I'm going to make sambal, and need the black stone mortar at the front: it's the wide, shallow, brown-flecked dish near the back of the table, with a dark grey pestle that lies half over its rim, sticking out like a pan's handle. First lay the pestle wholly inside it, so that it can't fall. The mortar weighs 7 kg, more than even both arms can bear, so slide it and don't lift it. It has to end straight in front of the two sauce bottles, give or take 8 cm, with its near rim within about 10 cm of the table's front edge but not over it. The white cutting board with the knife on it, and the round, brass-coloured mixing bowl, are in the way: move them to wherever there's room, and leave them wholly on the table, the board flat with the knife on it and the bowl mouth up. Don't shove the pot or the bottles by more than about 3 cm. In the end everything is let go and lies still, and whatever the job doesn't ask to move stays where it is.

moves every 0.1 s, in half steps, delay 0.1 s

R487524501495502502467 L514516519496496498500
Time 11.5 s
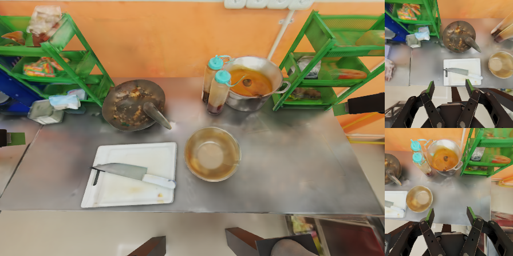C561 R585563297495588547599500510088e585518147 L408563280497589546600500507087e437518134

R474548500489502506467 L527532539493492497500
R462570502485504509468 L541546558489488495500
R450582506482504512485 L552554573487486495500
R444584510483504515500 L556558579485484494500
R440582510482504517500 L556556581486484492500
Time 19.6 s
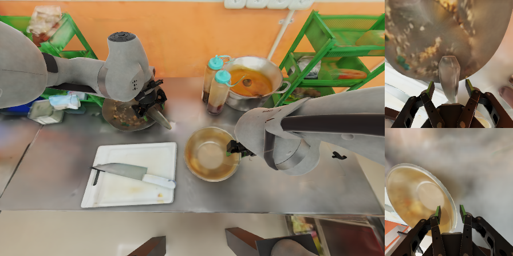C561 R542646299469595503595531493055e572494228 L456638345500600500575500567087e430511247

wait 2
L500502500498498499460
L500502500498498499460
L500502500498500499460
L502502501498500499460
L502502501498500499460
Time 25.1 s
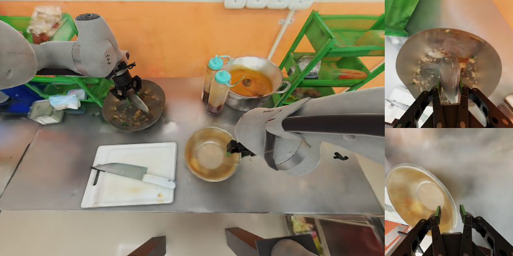C561 R542646299469595503595531492054e572494228 L427637368500600500574500567050e421524258

R519496497498498499460 L503472499500500500529
R516496498498498499464 L502444496497500501522
R512468498500498500480 L500424489497500501509
R510440497500498500488 L497408480
R528426496500500500495 L496402468495500502500
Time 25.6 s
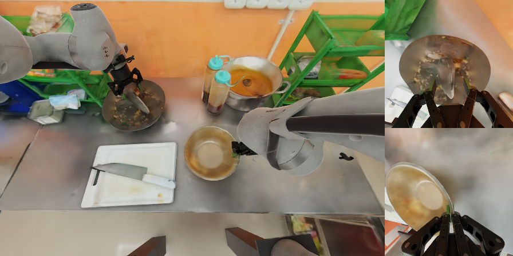C561 R543645299469595503595531492005e574494227 L428630372501600502574498567078e422522257

R546420493 L492404456493500501500
R569438489501504503500 L485430431493506501500
R587458488501506503496 L476456410493514501500
R596478487501506503496 L467494390493518501500
R598488488500506500496 L460520369491518501500
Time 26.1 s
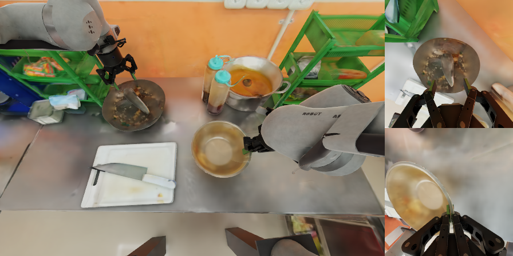C561 R553636298469595503594531489005e582491216 L427615369501600503577498564078e422515251

R597492490 L460534365493518501500
R596492492502500501496 L462538364496518500500
R597490494502500501496 L467536364497518501500
R599490495 L469534362497518501500
R599488495502500501496 L469530362497518501500
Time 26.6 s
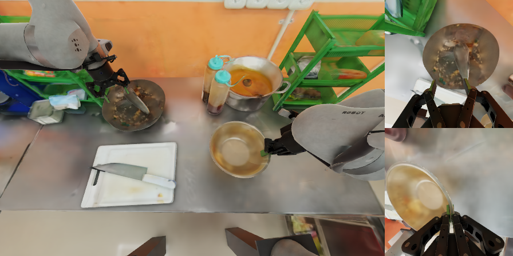C561 R570636296470595504594531483005e587491211 L420620354501600501584499554078e421508242

R599488495504500502496 L469530362497518501500
R598488497504500502496 L469530364497520501500
R598488497504500500496 L471530365497520503500
R600486499503500499496 L471530365498520504500
R601486500 L472530366499518502500
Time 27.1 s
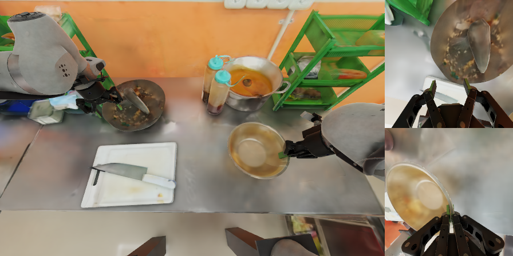C561 R587636294470595506593531478005e589492209 L414625338501600500590499543078e420502233

R604484503502500501496 L473528364499518502500
R606486504 L471528363497518501500
R611490504501500498496 L471528365497520501500
R613494503501500498496 L470528367499520502500
R616498502 L470528367498520504500
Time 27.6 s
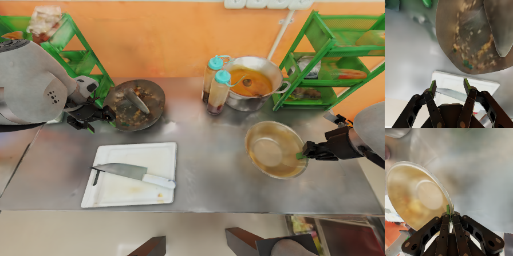C561 R603634292468594509591533475005e591492208 L408631322502600500595498531078e421498225

R621502499497498497496 L471528365498518504500
R624506498494498493496 L472526366498518504500
R626510499494500493496 L474526367499518502500
R626512499492498493496 L474524368499520502500
R626512497493498495496 L474524367499520502500
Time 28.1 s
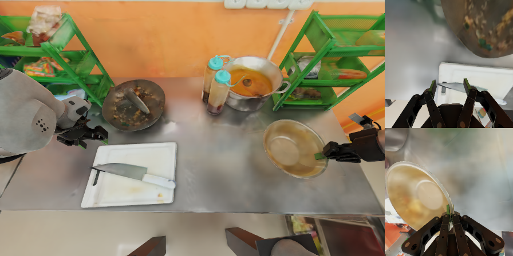C561 R620633291468594513590534471005e593492210 L402637306501600500598499519078e421495218

R626512497493500495496 L474524368499520502500
R625512501495500496496 L477524370499518502500
R595512504 L486516395499512502500
R577526507 L490514401499512502500
R559536509496498498496 L494512409499512502500
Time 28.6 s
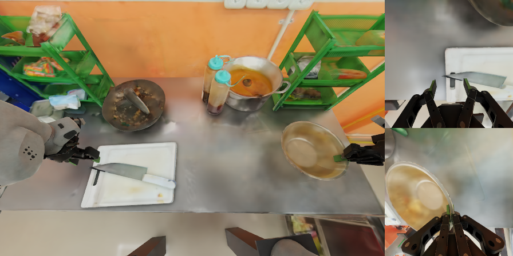C561 R636634289470595512589532468005e594493218 L396642291501600500600499508078e422494213

R551542508 L493512411499512502500
R547540506494496498496 L496508419499508502500
R543540507494496498496 L501502434
R535536510497494497496 L507498447
R530534510 L510496454
